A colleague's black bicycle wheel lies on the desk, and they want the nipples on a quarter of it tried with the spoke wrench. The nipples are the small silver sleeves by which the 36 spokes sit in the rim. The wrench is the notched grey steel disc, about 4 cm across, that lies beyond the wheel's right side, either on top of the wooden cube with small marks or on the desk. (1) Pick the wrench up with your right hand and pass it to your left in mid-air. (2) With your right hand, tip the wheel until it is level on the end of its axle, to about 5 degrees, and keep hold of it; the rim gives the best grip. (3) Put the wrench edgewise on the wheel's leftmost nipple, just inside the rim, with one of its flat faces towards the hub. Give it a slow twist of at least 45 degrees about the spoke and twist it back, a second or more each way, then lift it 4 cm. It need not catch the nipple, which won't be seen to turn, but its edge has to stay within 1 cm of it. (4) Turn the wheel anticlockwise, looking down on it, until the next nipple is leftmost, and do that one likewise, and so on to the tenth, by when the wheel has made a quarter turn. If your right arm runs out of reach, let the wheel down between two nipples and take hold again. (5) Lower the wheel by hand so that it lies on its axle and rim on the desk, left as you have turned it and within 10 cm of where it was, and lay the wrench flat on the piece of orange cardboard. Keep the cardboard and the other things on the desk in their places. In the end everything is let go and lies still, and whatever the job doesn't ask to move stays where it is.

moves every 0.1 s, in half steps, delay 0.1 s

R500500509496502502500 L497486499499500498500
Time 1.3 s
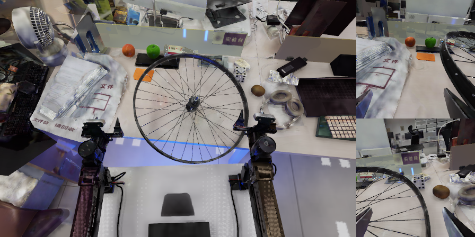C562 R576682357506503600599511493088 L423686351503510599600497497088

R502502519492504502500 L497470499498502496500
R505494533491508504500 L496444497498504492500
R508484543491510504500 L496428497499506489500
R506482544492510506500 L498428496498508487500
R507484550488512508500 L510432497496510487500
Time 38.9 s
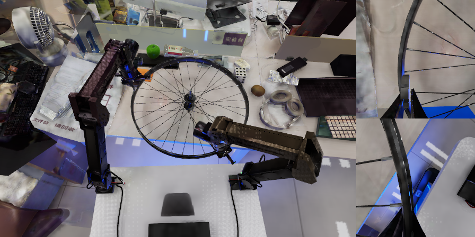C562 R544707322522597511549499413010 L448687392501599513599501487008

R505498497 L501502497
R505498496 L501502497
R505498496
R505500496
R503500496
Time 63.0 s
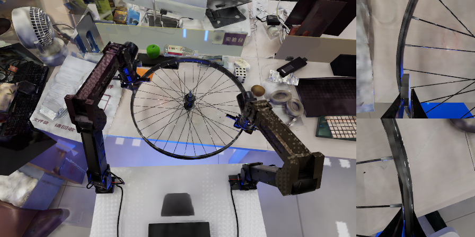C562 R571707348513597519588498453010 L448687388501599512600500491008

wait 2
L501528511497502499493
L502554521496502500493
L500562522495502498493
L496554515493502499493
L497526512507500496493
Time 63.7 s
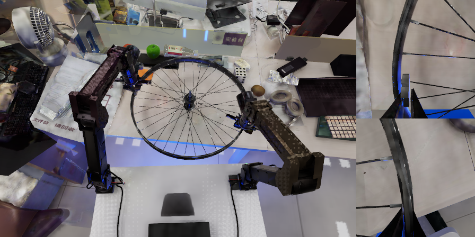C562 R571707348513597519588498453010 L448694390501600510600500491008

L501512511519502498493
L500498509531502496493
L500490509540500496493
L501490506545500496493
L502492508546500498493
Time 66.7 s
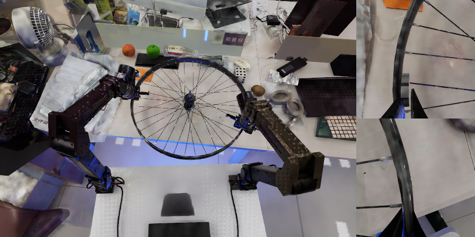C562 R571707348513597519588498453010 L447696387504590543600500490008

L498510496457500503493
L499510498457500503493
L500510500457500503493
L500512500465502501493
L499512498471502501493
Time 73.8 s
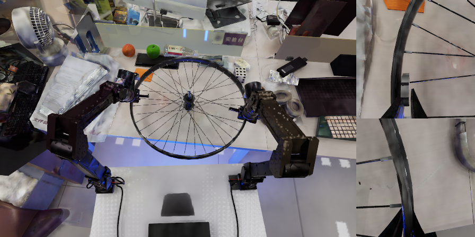C562 R576707359508597521595498470010 L446699386505586551600500490008

L502500499459502502493
L501502497459502502493
L501502497459500502493
L499500498459500502493
L499500498465500501493
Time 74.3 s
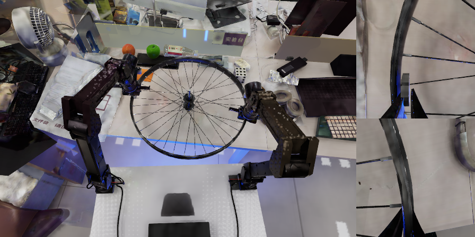C562 R576707359508597521595498470010 L447698389501598519600500491008

L499500498473502500493
L504482494487502500493
L505462488497502499493
L505438488508500498493
L506426490512500497493
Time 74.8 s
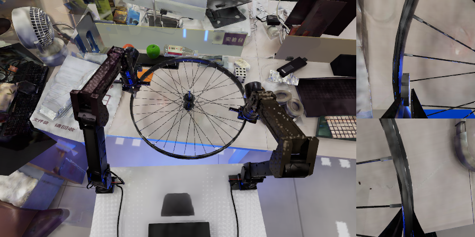C562 R576707359508597521595498470010 L447695389500600506600500491008

L502438495510500497493
R505500520498492501491 L500468496
R509498533498486501491 L499490494
R510498539503482501491 L498494496
R506496530504486500491 L499494498
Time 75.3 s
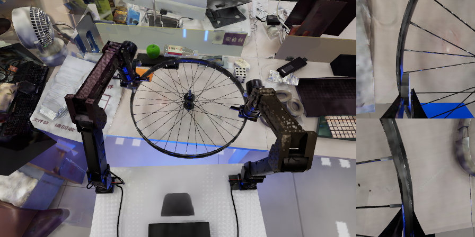C562 R577708362507598518596499473010 L447687389501599511600500491008

R505496529504488500491 L499494498
R504496527504488500491 L499494498
R504496527504490500491 L499494498
R503496525504490500491 L500496500
R503496525504490500491
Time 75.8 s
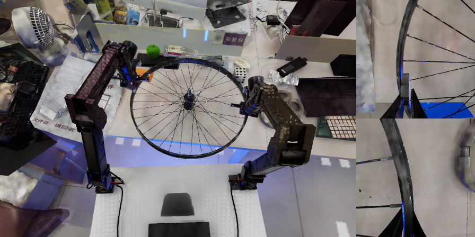C562 R578708366505598519598499480010 L447686389501599511600500491008

R503496525504490500491
R502496526504490500491
R501496520504492500491
R500496513504494500491
R499496512
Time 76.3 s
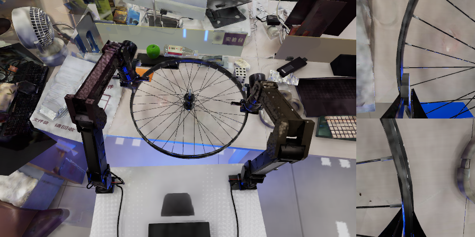C562 R579708370504598520599499485010 L447686389501599511600500491008

R498496510
R500496509
R499496507
R499496507
R498498505
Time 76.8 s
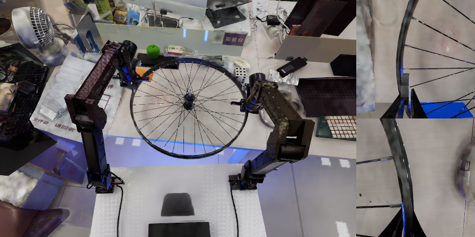C562 R579708370504598520599499486010 L447686389501599511600500491008

R497498504
hold
hold
L500528509
L501556520496502500493
L500560522
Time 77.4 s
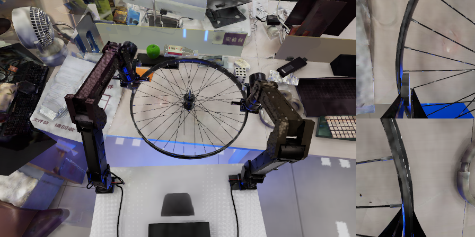C562 R579707370504598521599499487010 L447688389501599511600500491008

L497552517494500501493
L496528511506500499493
L498512510519500498493
L500496509531500496493
L500488509542500495493
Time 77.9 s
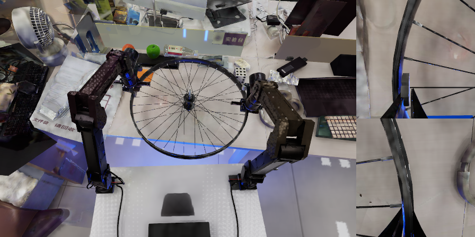C562 R579707370504598521599499487010 L447697391501599512600500491008

L501490506545500496493
L501492506545500496493
L501494506545500496493
L501492506545500496493
L502490508545500496493
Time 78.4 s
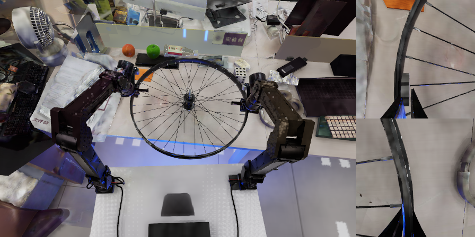C562 R579707370504598521599499487010 L446695388505589545600499490008

L502490508545500496493
L501492506543498497493
L503490505543500497493
L503490505540500496493
L501490506540500496493
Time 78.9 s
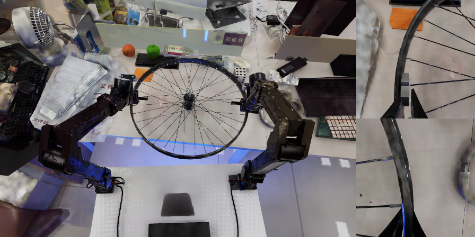C562 R579707370504598521599499487010 L446695386507571570600500490008

L502492504536500496493
L502492504532500498493
L502494504525500497493
L501496502519500498493
L502504499502500499493
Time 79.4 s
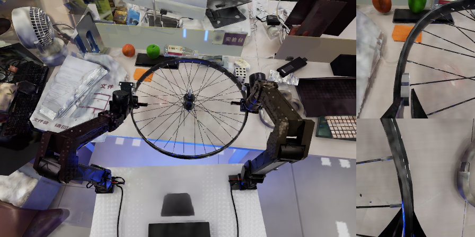C562 R579707370504598520599499487010 L446696385508555583600500490008

L501510497489500501493
L501510497479500502493
L502508499472500502493
L503506501468500502493
L500508500465500501493
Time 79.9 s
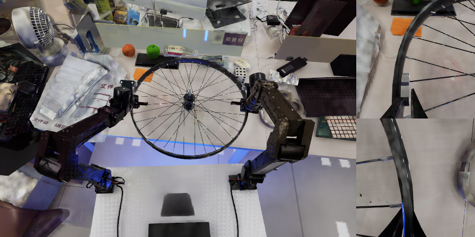C562 R579707370504598520599499487010 L446696384507565576599501490008

L500510500462500501493
L501510502461500501493
L503510501461500501493
L502508499459500502493
L500510500457500503493
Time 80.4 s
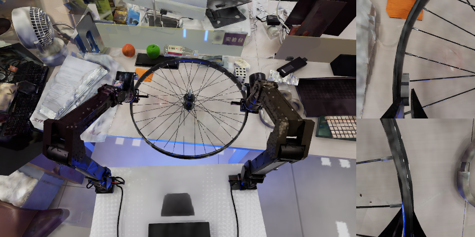C562 R579707370504598520599499487010 L447696386505584554599500490008

L500510500457500503493
L499512498457500503493
L501510497457500503493
L499510498457500503493
L501510497457500503493
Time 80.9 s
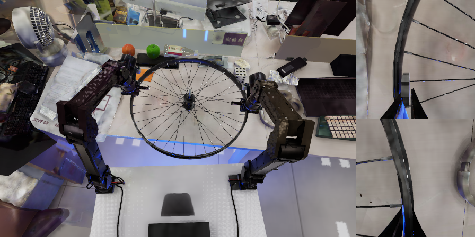C562 R579707370504598520599499487010 L447695388502596529599501490008

L499512498465500501493
L501512497471500501493
L504490494484500499493
L506472490495500498493
L505448491505500497493
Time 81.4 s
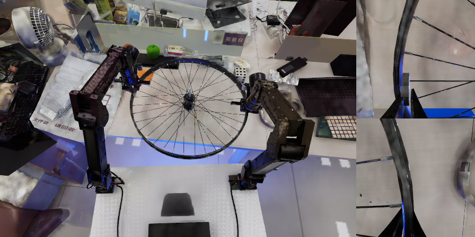C562 R579707370504598520599499487010 L447694390500600507600501491008

L505438491510500497493
L504448494508500498493
R502500519500492500491 L505478496
R505500533500486500491
R506500539500482500491 L501504497
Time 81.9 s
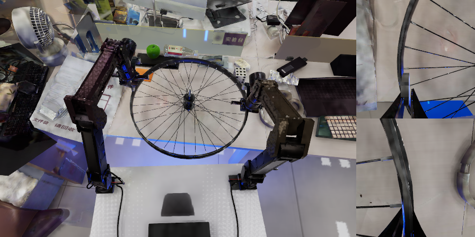C562 R579707372504598520599499489010 L447683389501599513600500490008

R504500527502488499491 L500504500
R503500521502490499491 L500504500
R504500518500490500491 L500504500
R504502518499490498491 L500504500
R503502514499490498491
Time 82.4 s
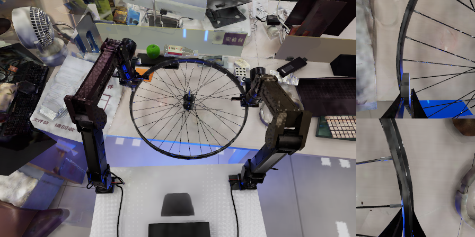C562 R579707378502598521600499497010 L447683388501599512600500490008

R504502513499492498492
R504502513497490499491
R503504512497492499492
R504502505497494499492
R505502497
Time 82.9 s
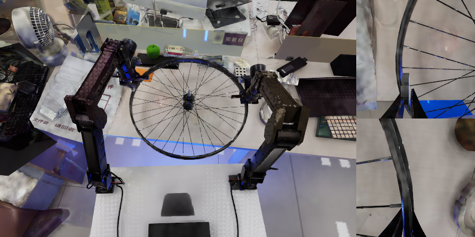C562 R579707382500598522600499504010 L447683389501599512600500490008

R505504496
R505502496
R505502496
R505502496
R505502496
R505502496
R505502496
R505500496
R505500496
R503500496
R503502496
R503500496 L498530505
R503500496 L497560512498498501493
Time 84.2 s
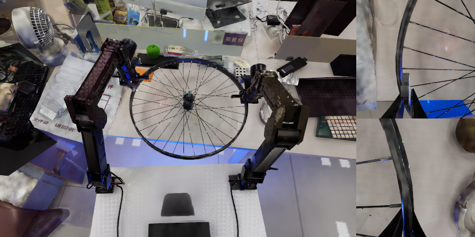C562 R579707383499598522600500504010 L447685388501599511600500490008

R503500496 L499568516
R503502496 L497550517500498500493
R503502496 L493536512497500499493
R503500496 L495514509508500498493
R503500496 L500500509521500497493
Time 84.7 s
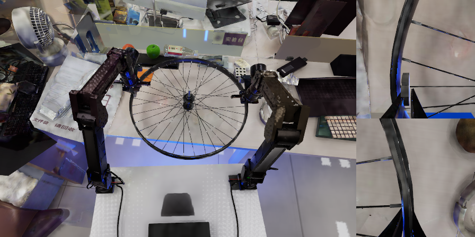C562 R579707383499598522600500505010 L447698390501600508600500492008

R504502498 L498486510535500499493
R504502498 L499482507544502499493
R504500498 L499482507546502498493
L498482505546500498493
L500482504546500498493
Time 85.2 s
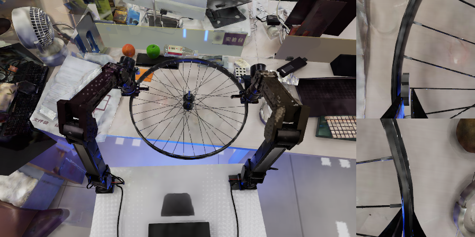C562 R579707383499598521600500505010 L446698389504594533600499491008

L500482504546500498493
L501482506547500497493
L501480506547500497493
L501480506546500498493
L502480508546500498493
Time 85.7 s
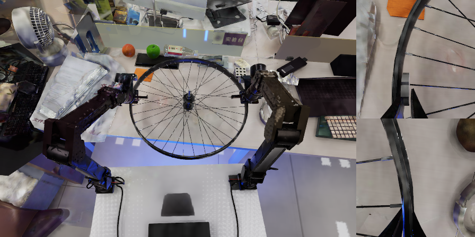C562 R579707382499598521600500505010 L446698386506580560600499491008

L502480508544498499493
L501480506541498498493
L498480505538498497493
L497482504535500499493
L498488501527498500493
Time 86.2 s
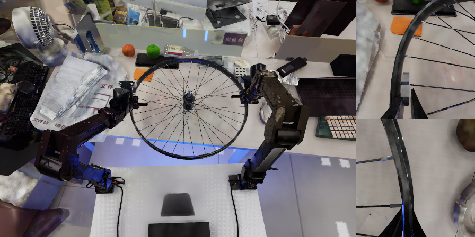C562 R579707382499598521600500505010 L446698384508560579600499490008

L498492501519498502493
L496500497503498501493
L497506495487498502493
L497508495477500502493
L497508495470500503493
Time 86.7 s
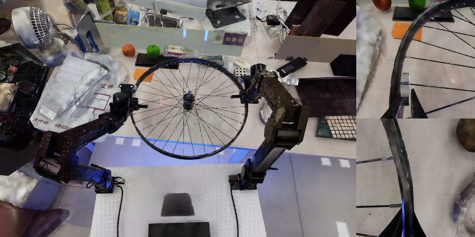C562 R579707382499598521600500505010 L446698384508557581600499490008

L497506499469500504493
L497504499467498505493
L496502502464498504493
L496500502462500505493
L498498501462500503493
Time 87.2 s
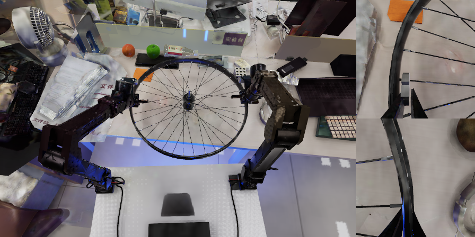C562 R579707382499598521600500505010 L446699384506577563600500490008

L498498501462500503493
L498500501460500504493
L498500501460500504493
L498500501460500504493
L499502498460500504493
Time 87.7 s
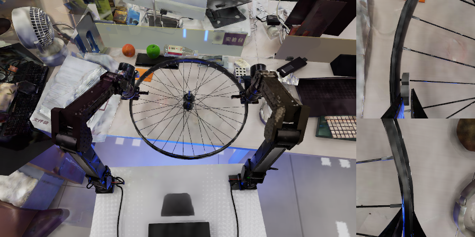C562 R579707382499598521600500505010 L446698386504593537600500491008

L497502499460500504493
L498502501460500504493
L499502503468500502493
L499502503477500502493
L502484499489500501493
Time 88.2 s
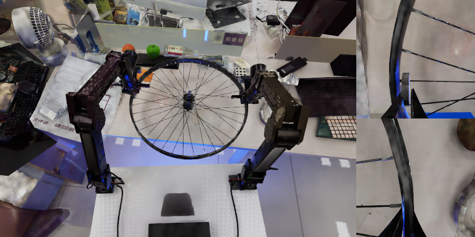C562 R579707382499598520600500505010 L447697388501600509600499492008

L504466494498502501493
L503442492507502501493
L503428492513502498493
L502438495511500499493
R499500521500494500491 L498466496507500501493
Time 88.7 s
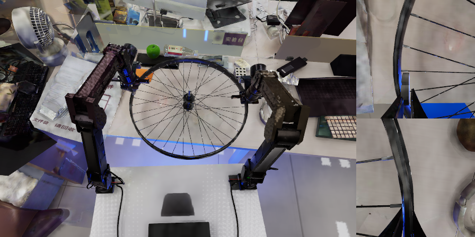C562 R579707382499598521600500505010 L447688388502599510600499491008

R497500535500486500491 L498488496
R497500539501484502491 L498494496
R497498526503490501491 L499492498
R494498521501492502491 L499492498
R494498521501494502491 L499492498
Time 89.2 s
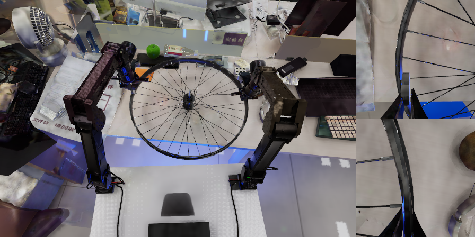C562 R579708388498598520599499514010 L447686388502599511600499491008

R493498521501492502491 L499494498
R492498520501492502491 L500496500
R494498519501494502491
R493498517501494502491
R492498520502494504491
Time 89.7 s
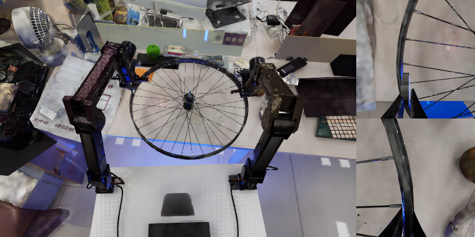C562 R579708392497598520598499520010 L447685387501599512600500491008

R492498515
R493498508
R493496504
R493496504
R493496504
R494496505
R494498505
R493498504
R495498503
R495498503
R496498502
R496500502
R496500502
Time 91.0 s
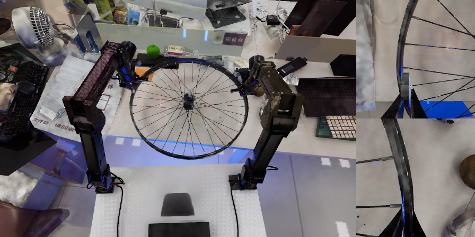C562 R578708394496598519598499522010 L447685387501599512600500491008

R496500502
R496500502
R496500502
hold
R496500502
L501528511497502499493
L502556523496502500493
L503552521
L498538514496502500493
L495528512
L496520511508500498493
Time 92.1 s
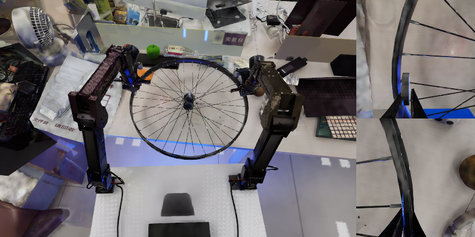C562 R578708394496598520598500522010 L447694390501600509600500491008

L500508509519500498493
L500492509533500495493
L500484509542502495493
L501484506547502495493
L501486506547500495493
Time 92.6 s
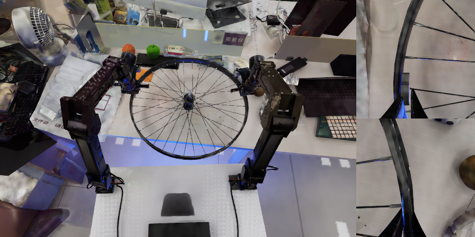C562 R578708394496598520598500522010 L446696389503596526600500491008

L501486506547500495493
L502486508547500495493
L501486506545500496493
L503486505545500496493
L503486505545500496493
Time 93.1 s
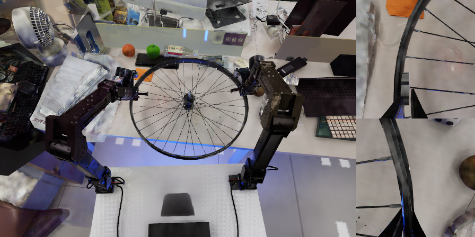C562 R578708394496598520598500522010 L446695387506583555600499490008

L501486506545500496493
L501486506543500497493
L500484504540500496493
L502486504538500497493
L502486504534500497493
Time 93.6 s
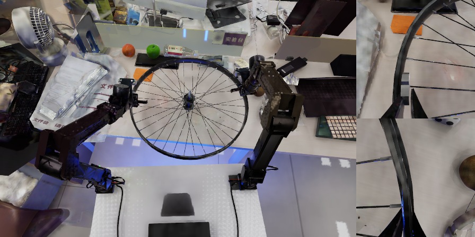C562 R578708394496598520598500521010 L446696385508564576600500490008

L499490503526500498493
L501492502519500498493
L499500498504500500493
L500506496491500500493
L501504497479500502493
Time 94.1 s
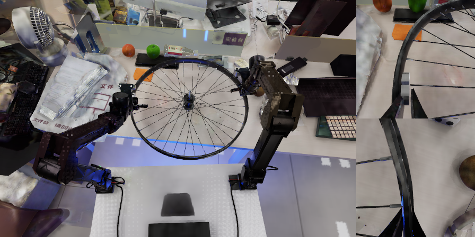C562 R578708394496598520598500521010 L446697384508556582600500490008

L500502500474500502493
L500502500470502501493
L500504500468502502493
L501502502465500501493
L501504502463500502493
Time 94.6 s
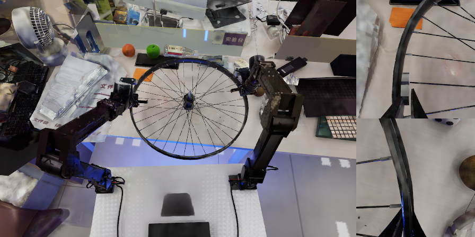C562 R578708394496598520598500521010 L446697384507573568599500490008

L500504500462500503493
L500504500461500501493
L500502500459500502493
L500504500459500502493
L501506497457502503493
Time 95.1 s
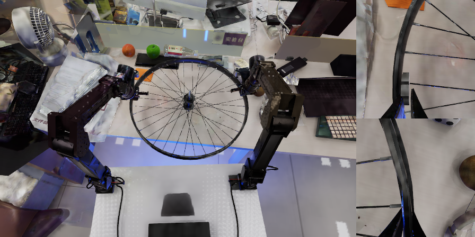C562 R578708394496598520598500521010 L446696386504590543600500490008

L501506497457500503493
L499504498459500502493
L499504498459500502493
L500504500467502501493
L500506500473502500493
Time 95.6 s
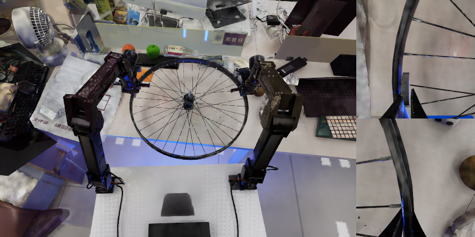C562 R578708394496598520598500521010 L447696389501599514600501491008

L502484495487502500493
L505466488497500499493
L505442488505500497493
L506430490512500497493
L503442492510500497493
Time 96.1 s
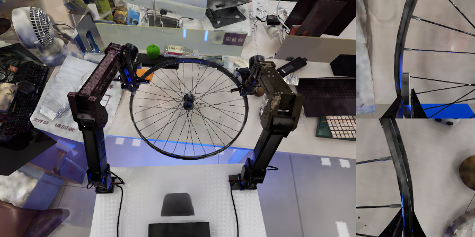C562 R578708394496598520598500521010 L447689388501600509600500491008

R495500518500492500491 L500472496
R493500532499484498491 L498494496
R492498537501482497492
R495496522501488497492
R496498515501490497492
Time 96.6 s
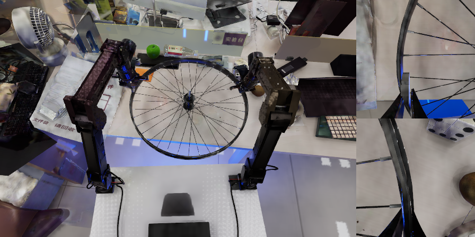C562 R577708400494598520596500529010 L447683388501599512600500490008

R497500512499492498492
R498500514499492498492
R498498514498492496492
R498498514498492496492
R499498512498492496492
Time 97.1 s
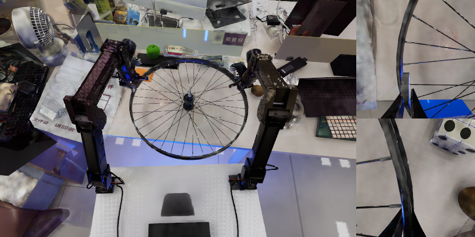C562 R576708403492598519594501534010 L447683388501599512600500490008

R499498512500492496492
R501498506
R503498501
R505500497
R505500497
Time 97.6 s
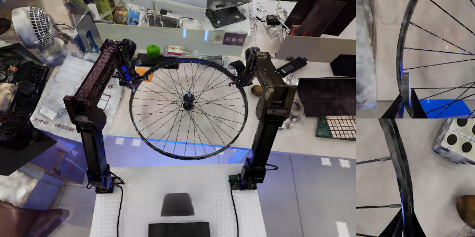C562 R575708406492598519592500539010 L447683388501599512600500490008

R505500497
R505500497
R505500497
R505500497
R505500497
R505500497
R505500497
R505502497
R505502497
R505502497 L501530506
R505502497 L499558512498498501493
R505502497 L500568518498496501493
R505500497 L497554517497498499493
R504500498 L494544514
R504500498 L496522511508500498493
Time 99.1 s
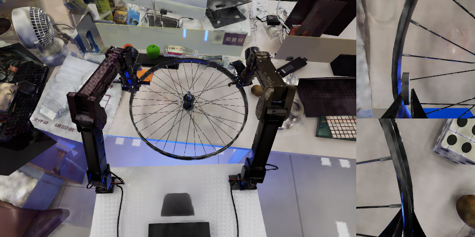C562 R575708406492598519592500539010 L446694389501600509600500492008

L503508510519500498493
L501494511532500498493
L500488509541500498493
L500488509546500498493
L500488509546498498493
